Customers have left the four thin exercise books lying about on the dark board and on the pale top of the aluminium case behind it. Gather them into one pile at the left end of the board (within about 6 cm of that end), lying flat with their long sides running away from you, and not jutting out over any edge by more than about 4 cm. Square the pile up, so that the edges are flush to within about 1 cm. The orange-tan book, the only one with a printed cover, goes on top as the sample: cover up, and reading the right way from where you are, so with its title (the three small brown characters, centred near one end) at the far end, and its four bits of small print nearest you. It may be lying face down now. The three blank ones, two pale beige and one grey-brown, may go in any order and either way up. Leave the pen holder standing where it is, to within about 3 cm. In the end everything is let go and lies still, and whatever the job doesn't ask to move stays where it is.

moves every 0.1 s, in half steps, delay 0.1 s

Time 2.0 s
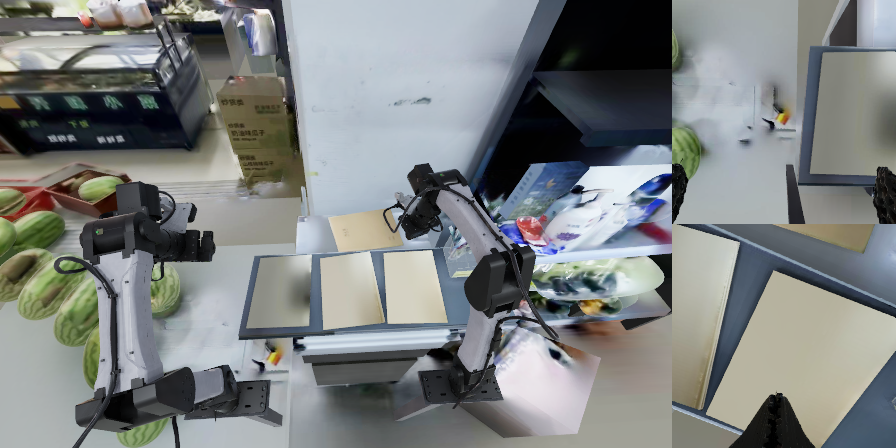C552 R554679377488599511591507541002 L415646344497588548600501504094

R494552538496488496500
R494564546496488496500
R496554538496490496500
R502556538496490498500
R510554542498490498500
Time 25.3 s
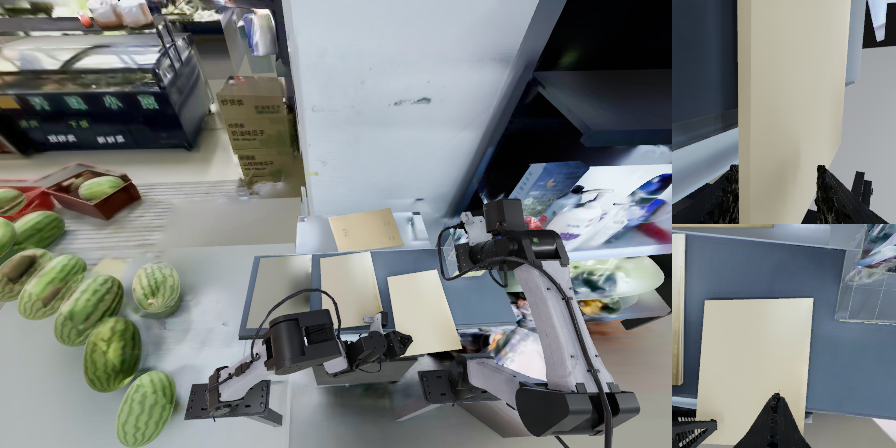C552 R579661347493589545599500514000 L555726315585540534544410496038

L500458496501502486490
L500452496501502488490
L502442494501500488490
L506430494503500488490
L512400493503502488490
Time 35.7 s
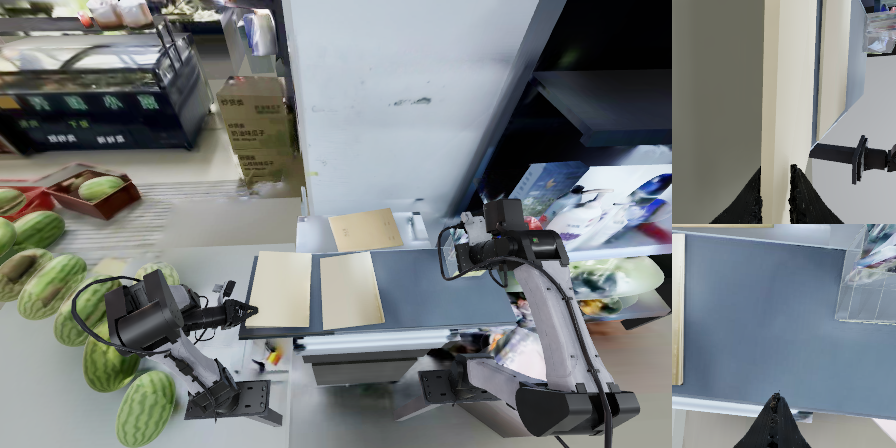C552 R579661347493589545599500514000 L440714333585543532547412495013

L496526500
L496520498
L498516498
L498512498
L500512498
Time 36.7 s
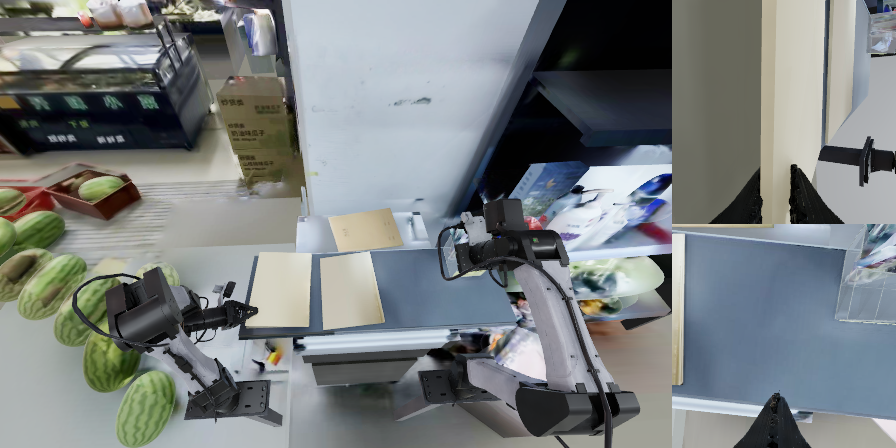C552 R579661347493589545599500514000 L439716334584543533547412493013

L500510496
L500510496
L500510496
L500510496
L500510496
L500508496
L500508498
L498506498
L498506498
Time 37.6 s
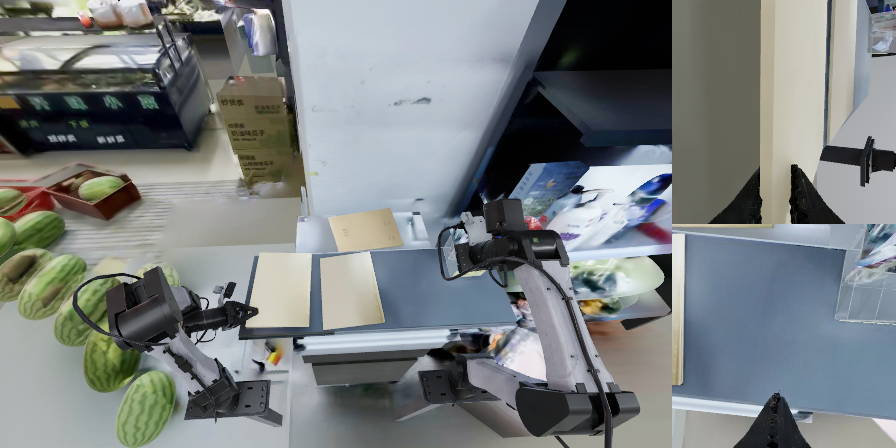C552 R579661347493589545599500514000 L439716334584543533547412493013

L498504498
L498504498
L498504498
L498504498
L498504498
L498504498
L498504498
R479512515494496504500
R456526532487494511500 L500502498
R436536547481492515500 L500500500
R442528543485494515500
R438518543489496517500 L500498500
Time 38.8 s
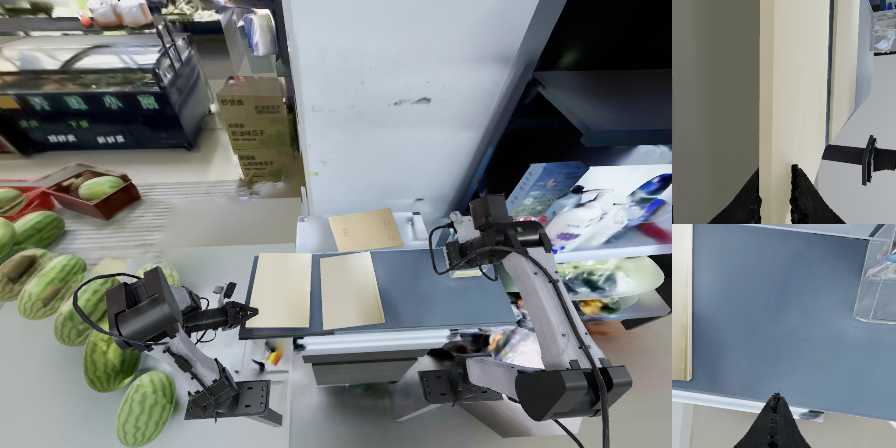C552 R576665349491592537599503516000 L439717333584543532548412493014

R432510546491496519500
R419516552487494521500 L500496500
R432516544489496517500 L500496500
R432518540489496517500 L502496500500500500507
R428518540489496517500 L502494500500500500507
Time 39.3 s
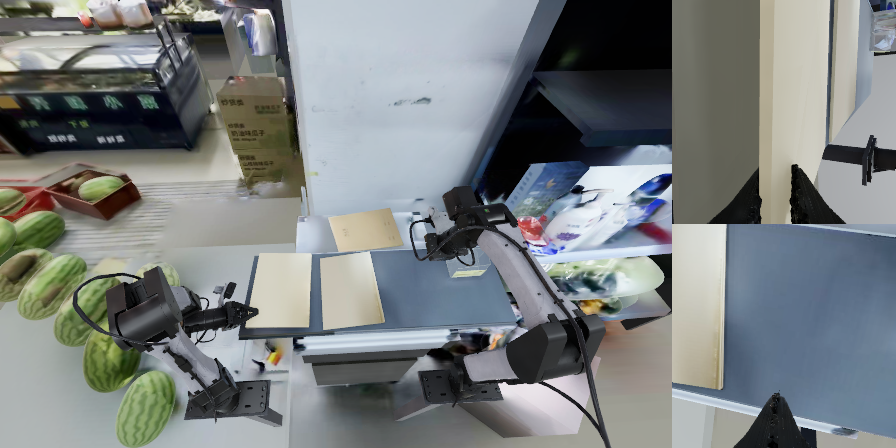C552 R564672357482595526597513519000 L439717333584543532548413493014

R416522547485494519500 L502492502
R430520538487496517500 L502488502
R428522534489496515500 L498486504
R424522534489496515500 L492486504
R412526541487496517500 L488484505
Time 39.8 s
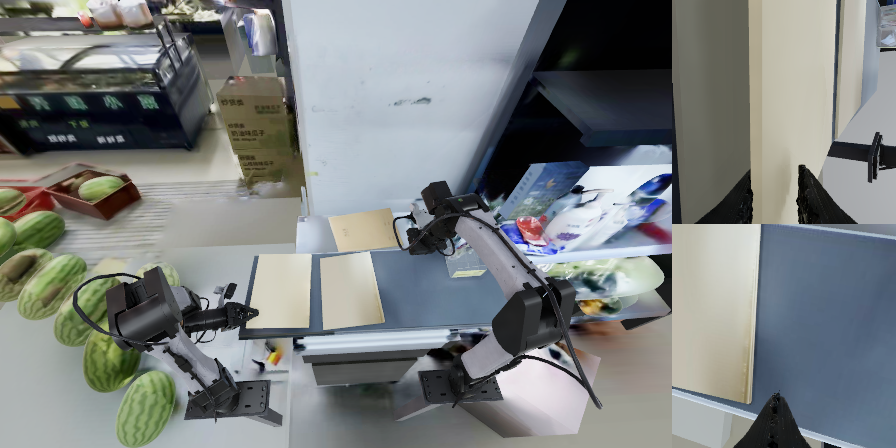C552 R554678363475595518595521521000 L439718333584545531550414493020

R428524534487496515500 L490484505
R429526530487498515500 L488482505496498494505
R425524530489498515500 L486482503496498492505
R412530537487496517500 L480482501496498492500
R425526528489496513500 L486482501495498490500
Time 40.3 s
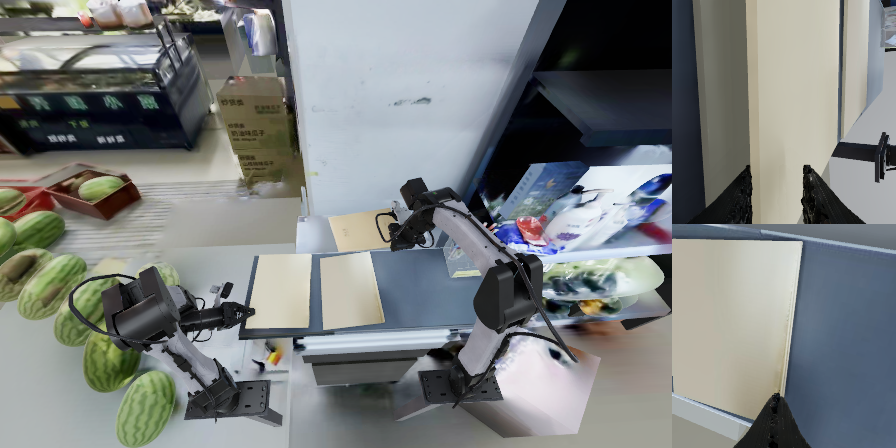C552 R540684370468594510593529522000 L435718333582547532552415490025

R427530528489498513500 L488482499493498490500
R425530528489498513500 L488480499493498490500
R414534535487496515500 L482480499493498490500
R425532526489496513500 L488482499493498490500
R427536522489498513500 L488478497493498490500
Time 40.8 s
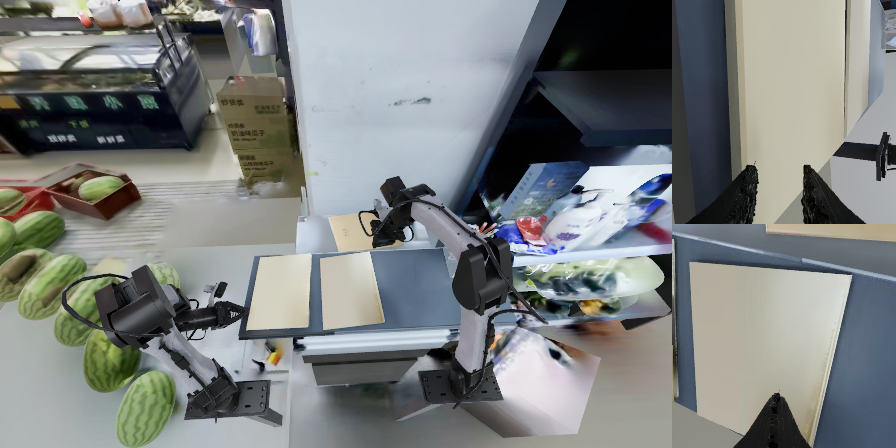C552 R527691377462593504591536522000 L431717334582547533552415490025

R425536520489498513500 L488474495493498490500
R412540531489498513500 L484470497493498490500
R425538522489498511500 L488474499493498490500
R427542518489498511500 L490456497491500488505
R427542516491498511500 L488440495491498488505
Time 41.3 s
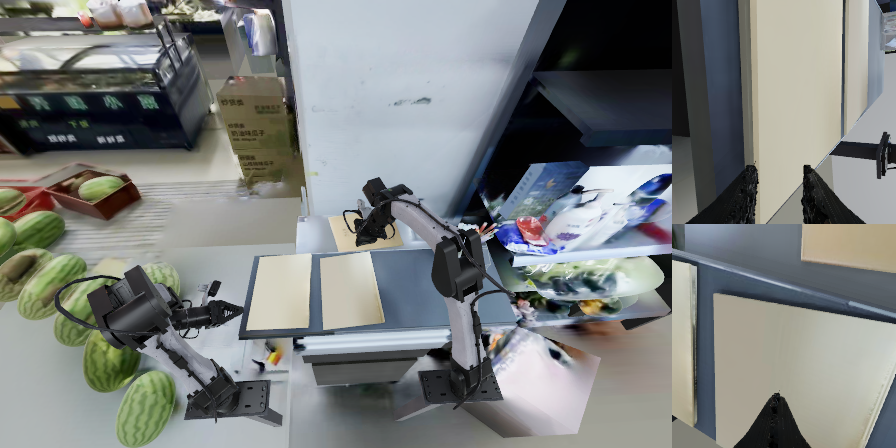C552 R516697383458591501589541522000 L427716334582547533553416489025

R415546525491498511500 L482422497491498488500
R427542516490498509500 L488430495493498490500
R428546510490498509500 L498442494493498490500
R434546506490500509500 L506456494494498492500
R433544512492500508500 L508464496496498492500
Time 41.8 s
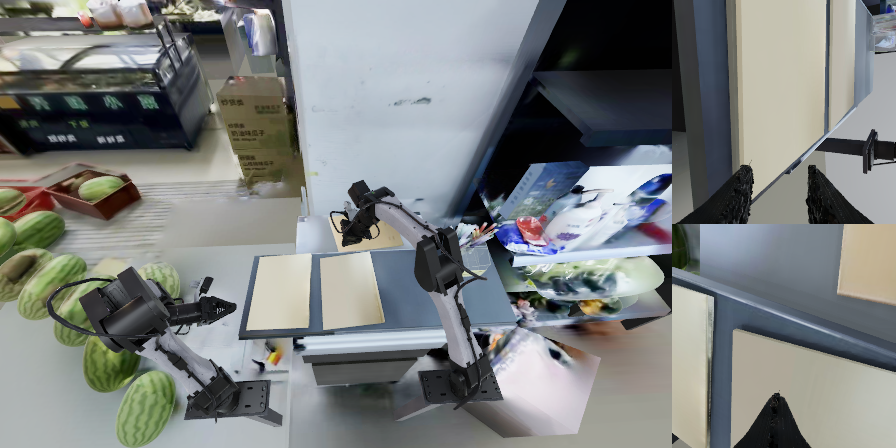C552 R504705388454589498587545522000 L424709334583545532550414491029

R436544509492500506500 L504468500498498494500
R452536501492500504500 L502468502
R468536496492500504500 L502470502
R480536493494500504500 L502470502
R482540493494500502500 L502470502498496496500
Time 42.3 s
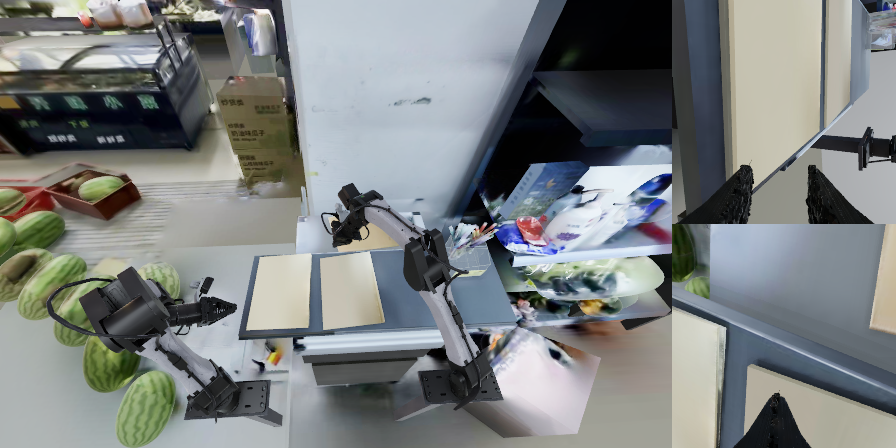C552 R497709390452588498586547521000 L424709333584545531549414491029

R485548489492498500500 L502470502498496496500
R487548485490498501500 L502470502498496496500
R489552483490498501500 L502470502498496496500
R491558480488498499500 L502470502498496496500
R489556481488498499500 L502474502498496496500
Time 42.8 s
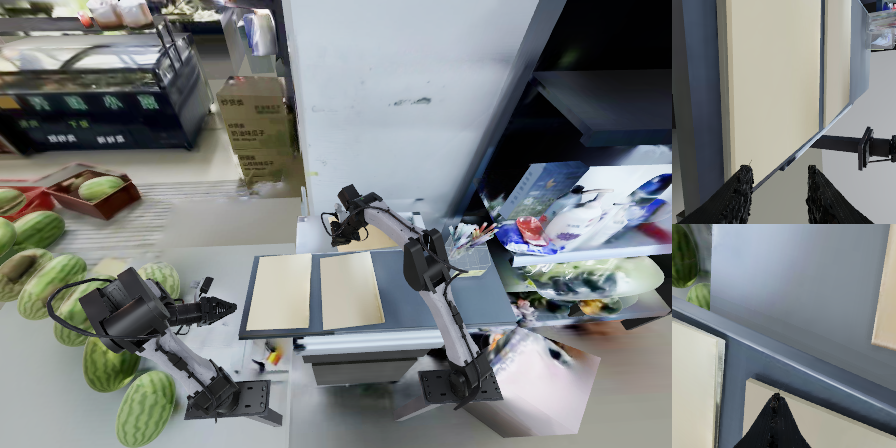C552 R496712391451587500585548522000 L424708333584545531550414491029

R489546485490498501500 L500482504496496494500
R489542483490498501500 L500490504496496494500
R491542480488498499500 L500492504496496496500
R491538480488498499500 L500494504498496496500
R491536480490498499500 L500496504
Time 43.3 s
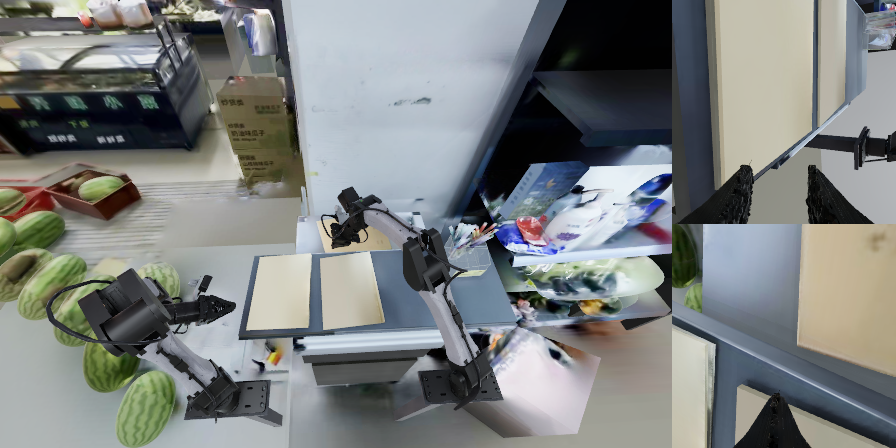C552 R496714392451587500585548522000 L424706333584545531549414491029

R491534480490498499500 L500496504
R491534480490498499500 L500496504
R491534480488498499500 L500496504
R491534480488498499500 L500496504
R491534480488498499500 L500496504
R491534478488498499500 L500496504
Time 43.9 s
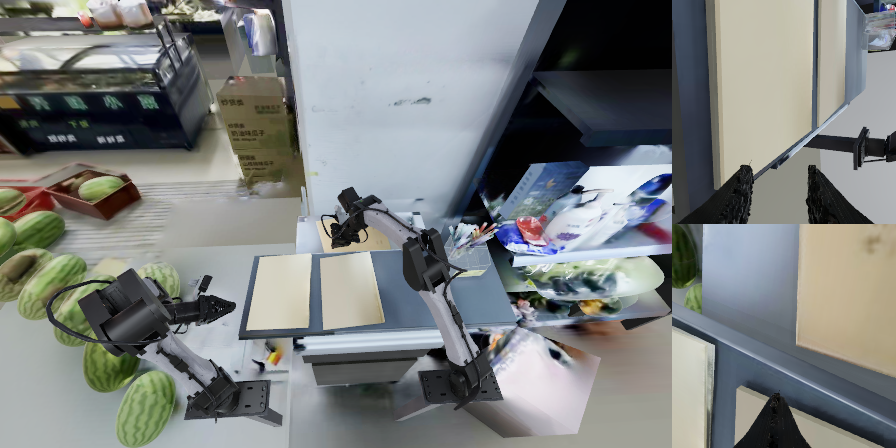C552 R495714392451587500585548522000 L424706333584545531549413492029

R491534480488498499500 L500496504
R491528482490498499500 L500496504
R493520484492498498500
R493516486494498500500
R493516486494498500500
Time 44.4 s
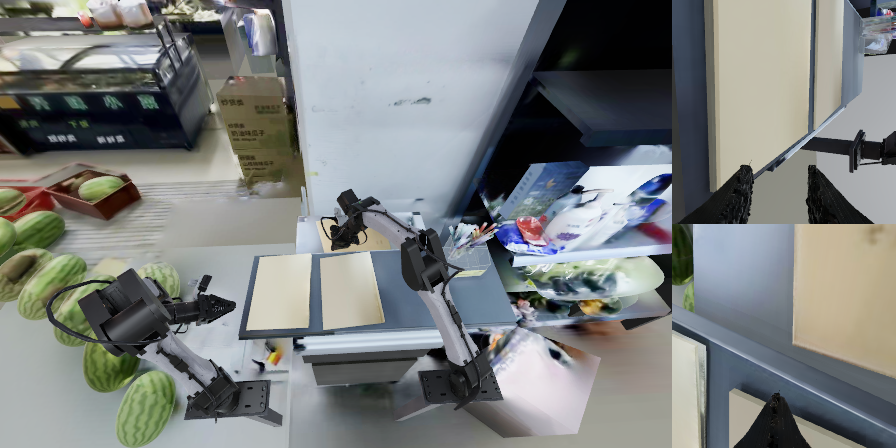C552 R495716391451587498585548521000 L424705333584544532548413493029

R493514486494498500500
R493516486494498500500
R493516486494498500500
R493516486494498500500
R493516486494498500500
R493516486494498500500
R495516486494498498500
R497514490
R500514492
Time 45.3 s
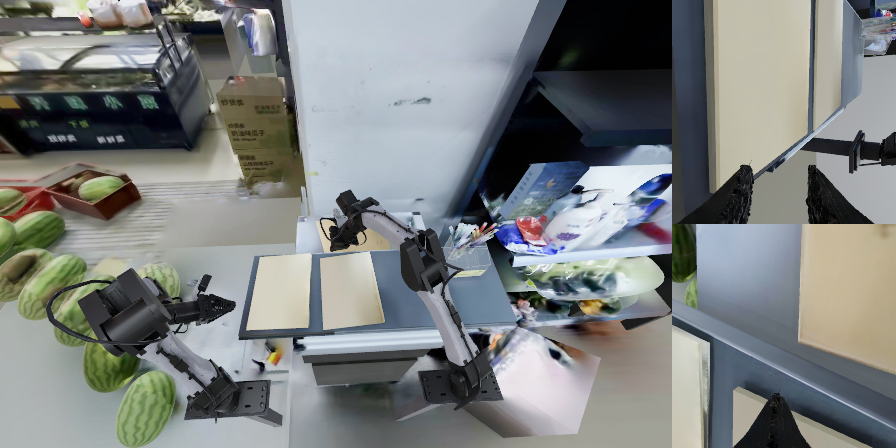C552 R494717390451587497585549521000 L424705334584544532548413493029

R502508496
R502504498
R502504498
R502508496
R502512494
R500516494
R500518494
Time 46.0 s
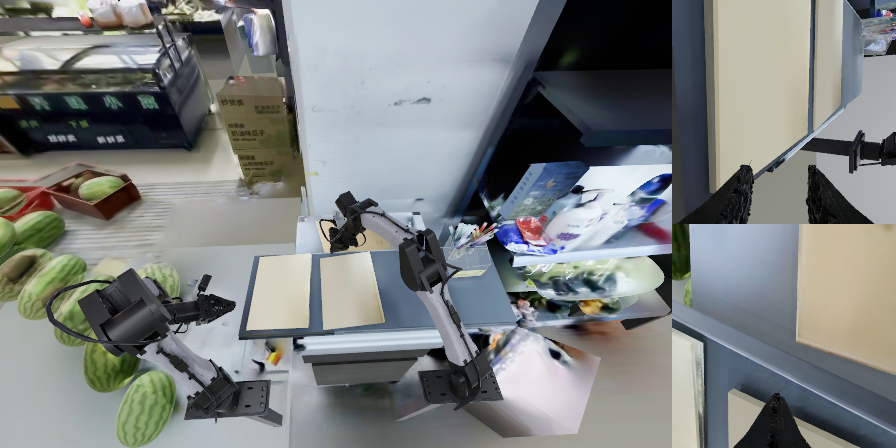C552 R494718389451587496585549521000 L424705334584544532548413493029

R500514498
R500516498
R500516500
R500516500
R500516500
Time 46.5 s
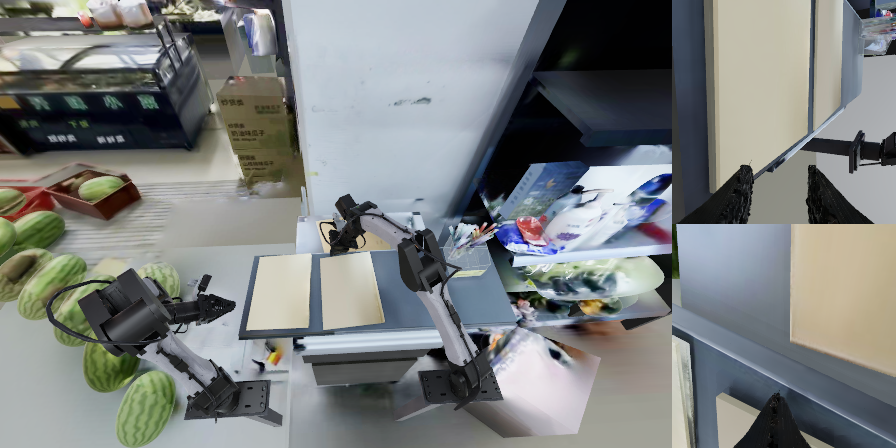C552 R494720389451587496585548521000 L424705334584544532548413493029

R502518498
R502520498
R500520498
R500500500500500500500
R500500500
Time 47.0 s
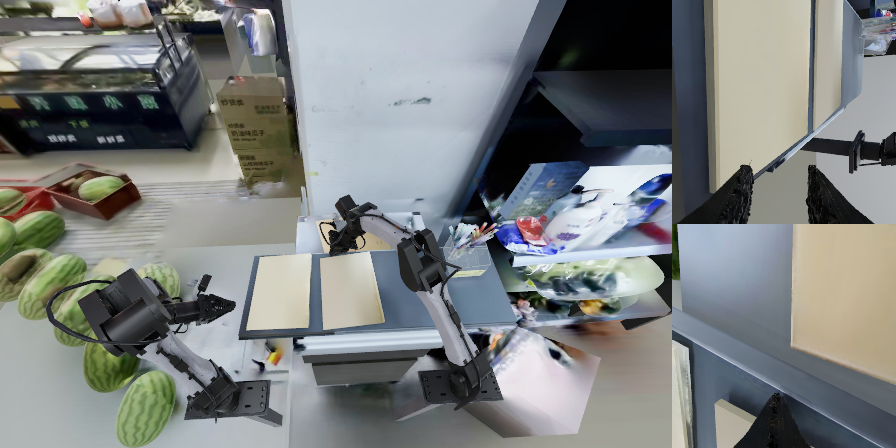C552 R494721389450587496584549521000 L424705334584544532548413493029

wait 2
R504502494
R505502490
R507504484
R513504479
R517506475498502494500
R519506473496502492500
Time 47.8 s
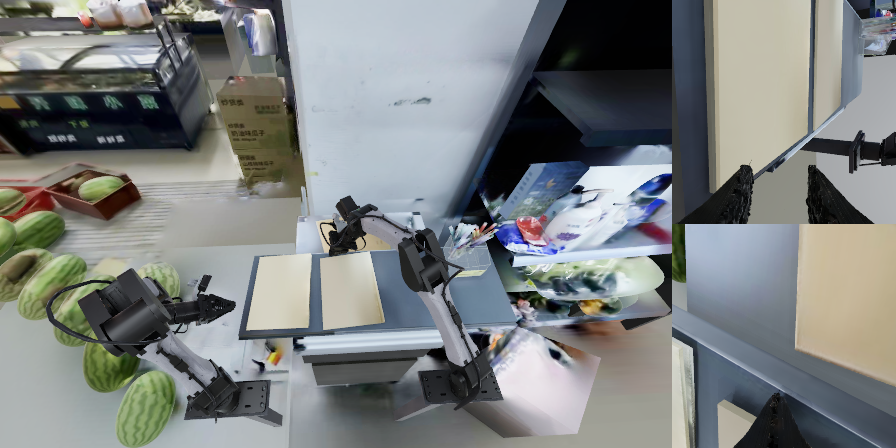C552 R493721389448585498583551522000 L424705334584544532548413493029

R518506465493500490500
R518506459493498490500
R517508445493494488500
R515508435495490488500
R516508431495486488500
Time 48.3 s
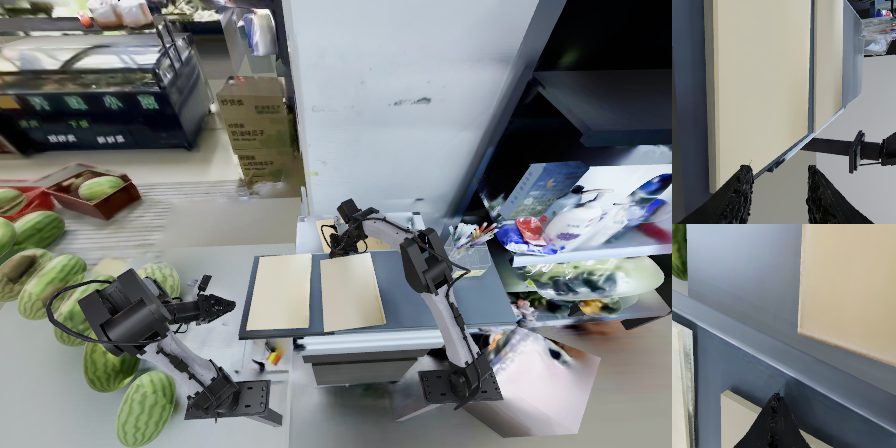C552 R494721386447585497582552522000 L424705334584544532548413493029

R516508431497484488500
R517510435499482488500
R516512433501482488500
R518510433501480488500
R520510433501478488500
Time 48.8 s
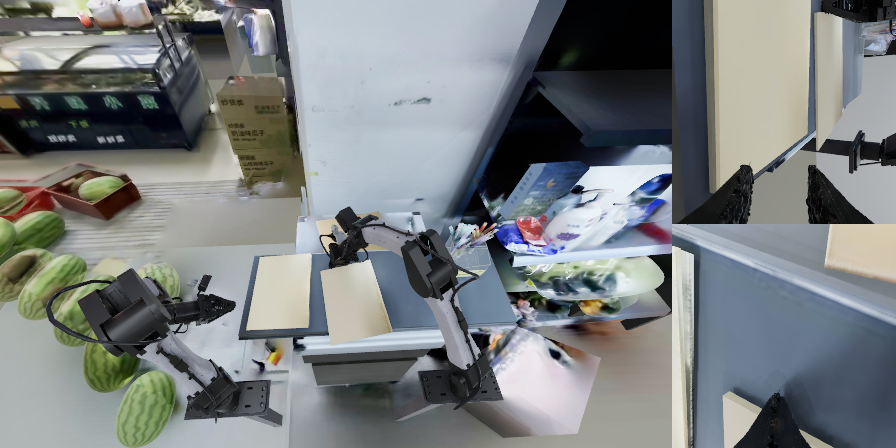C552 R493722375448585492581552527000 L424705334584544532548413493029

R523510435501478486500
R525510435501478486500
R526512432501478486500
R528510432501476488500
R527508448501482488500
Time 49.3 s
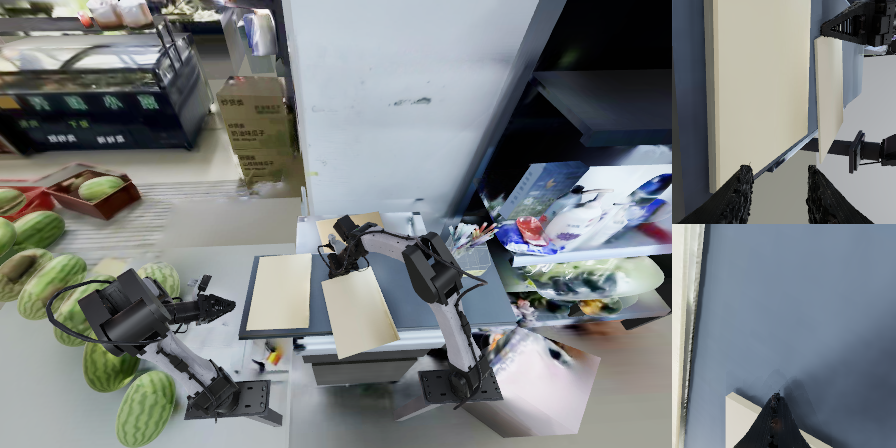C552 R494723365450585487578551536000 L424705334584544532548413493029

R527510452501482488500
R528508454501484488500
R529510452501484486500
R530506458499486486500
R530506464501488486500
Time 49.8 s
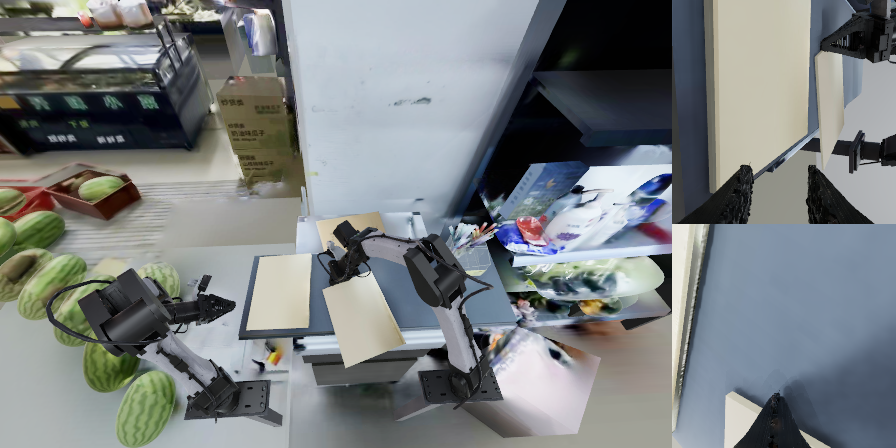C552 R494723360450585484575551542000 L424705334584544532548413493029

R530508464499488486500
R532508458499488486500
R530512458499486486500
R530512456499486486500
R528514462499488486500
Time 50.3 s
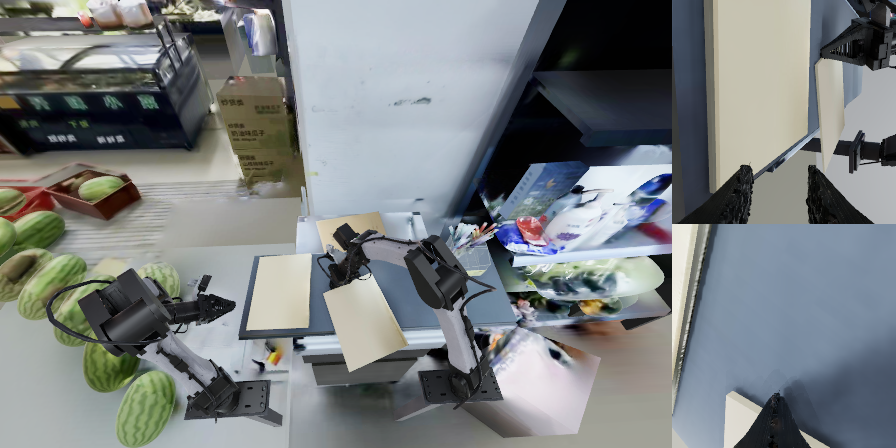C552 R495723356451585482573551545000 L424705334584544532548413493029

R528514468499490486500
R529512472499492486500
R529512476499494486500
R529512476499494484500
R500500500500500500500
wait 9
R500482502 L526490507496502506500
R496462506 L553478513495502510500
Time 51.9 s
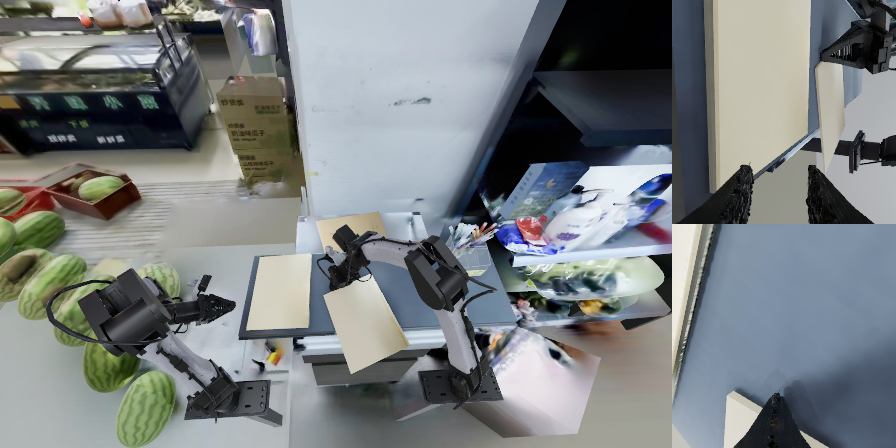C552 R495723355451585482572551547000 L424705334584544532548413493029

R493444510 L575470520493502514500
R491442511 L561480517491498511500
R505440520502502498500 L557492517488494509509
R523440525502506496500 L563498513486494509509
R536434534502510494500 L579498508487498513500
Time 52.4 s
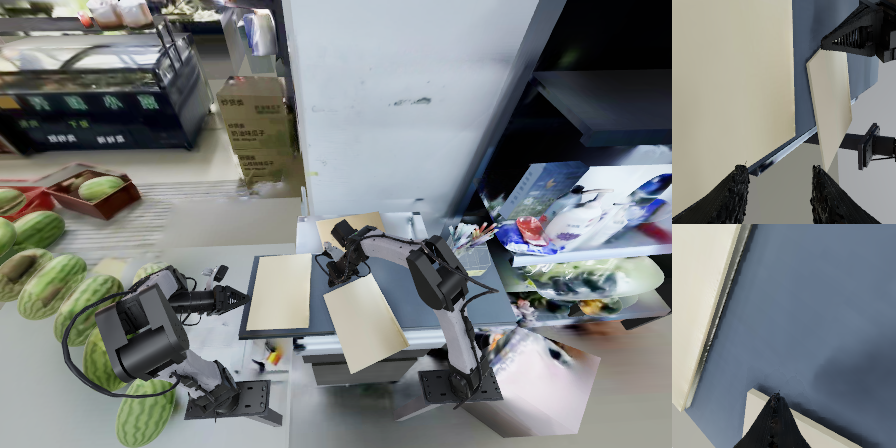C552 R494719356452585481572551547000 L435698335581553527557419489033

R534440534504508496500 L561500511491498513500
R549444549508512494500 L555506511491494515500
R561448559510514491500 L558514507491492517500
R574450570511516489500 L574512502493496522500
R563452563514512491500 L557510509497494518500
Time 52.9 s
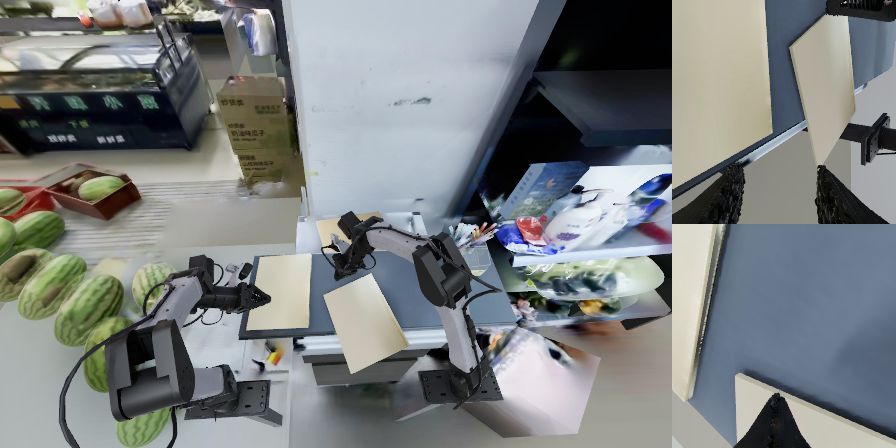C552 R500715362454587482577550540000 L453696333576562518564424489038

R565454563513512489500 L553510515501486518509
R569458558513512487500 L557516515501482518509
R576456566513512487500 L573514510505484520505
R567460558513510489500 L555508521509484514500
R571464558513510487500 L554506527513476509505
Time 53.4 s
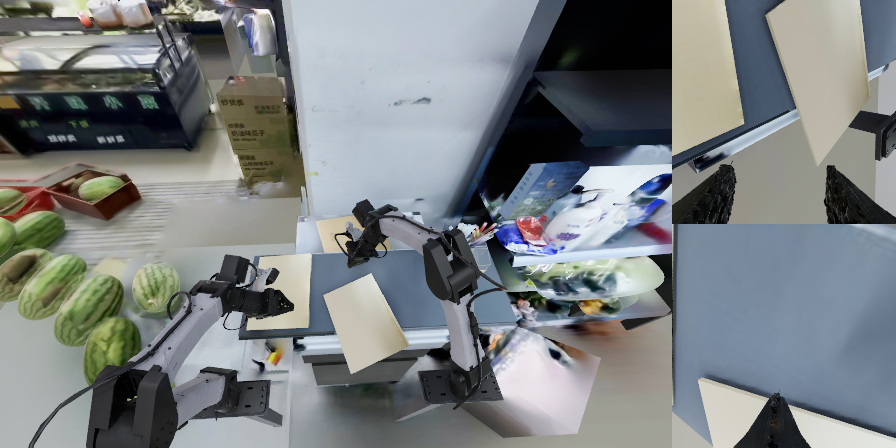C552 R510712371456589488583545533000 L467696328569571514572432487047

R573470556511510485500 L559508525514472507500
R581472562511512483500 L577502516518472505500
R571476556511510485500 L562496527518472501500
R577488554509512483500 L560494529520464495500
R577496552507512482500 L565494525519462489500
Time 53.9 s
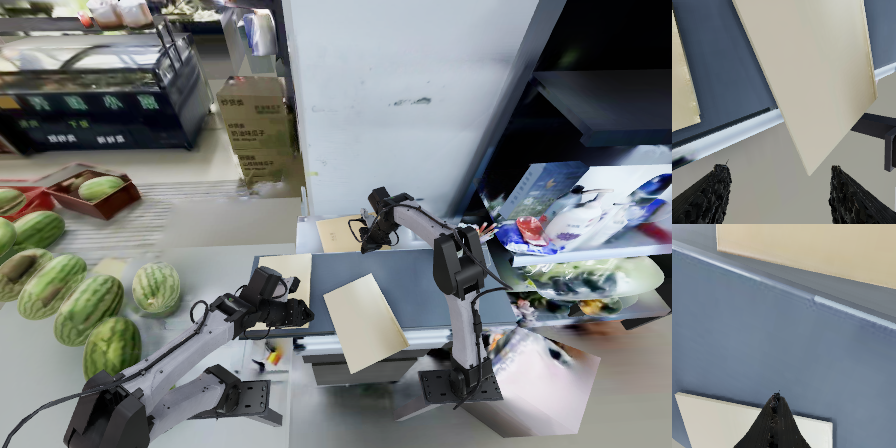C552 R522707383460592498588539527000 L480698322562576518578439487051

R585498560507514482500 L581492510521462485500
R575494552507510484500 L567484520519464483500
R577496552507512484500 L565484519519458477507
R579498552507512482500 L565486511518456471507
R585500560507514480500 L574494490518456467500
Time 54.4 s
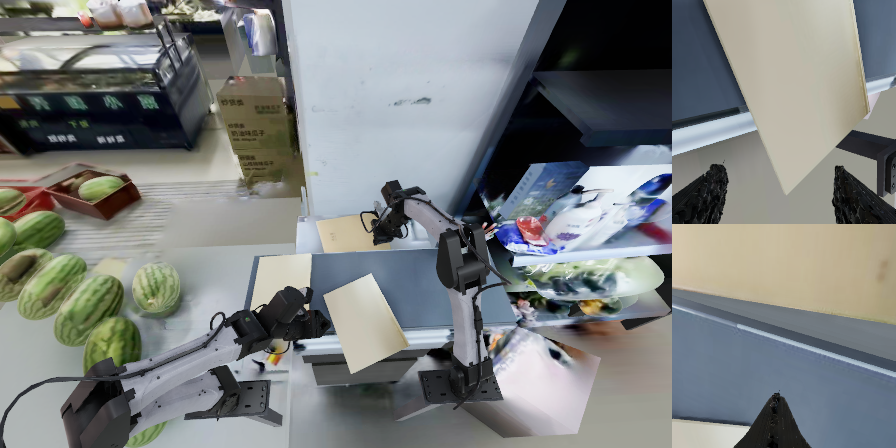C552 R533707391465594503592534520000 L491700317560575526579439492054

R575500550507510482500 L562486503516460469500
R579506550505512482500 L554488503514456463500
R581510548505512480500 L548496495510452459500
R587514557505514478500 L545512472508454458500
R579512546505512480500 L537502486506458462500
